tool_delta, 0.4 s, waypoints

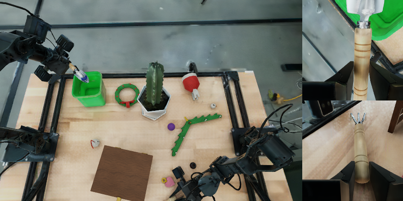R 103 829 -68, -79 42 -46, -49 2 87, 17. L -345 635 452, 24 90 36, -63 42 -65, 17. Camera 843, 1 91 41, 100 -1 0

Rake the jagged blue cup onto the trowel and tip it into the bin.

R500500500500500500484 L516484463499454520485
